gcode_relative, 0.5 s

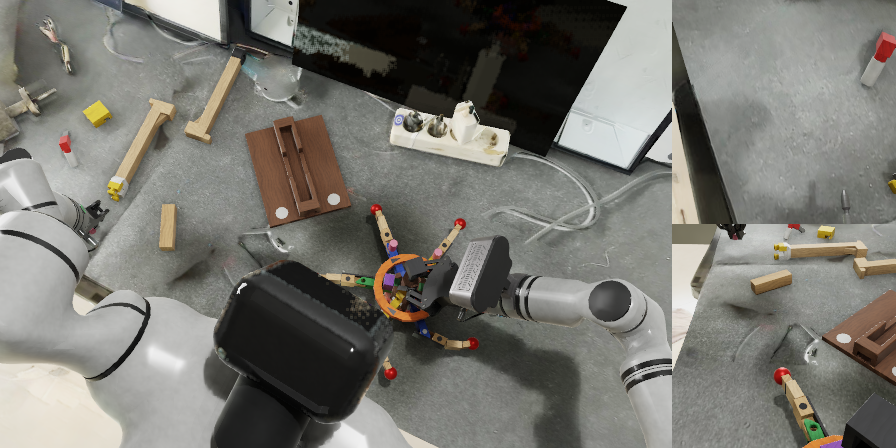R 298 -22 104, -5 71 -71, 100 8 0, 26. L 118 476 73, 15 31 -94, 97 -25 8, 11. Camera 2 -65 1013, 32 19 -93, 51 -86 0

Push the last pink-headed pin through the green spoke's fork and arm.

T1 G91 G1 X0.0 Y0.0 Z0.0 A0.0 B0.0 C0.0 S0.0
T2 G91 G1 X37.0 Y-42.8 Z-3.9 A-3.8 B-0.5 C1.7 S0.0
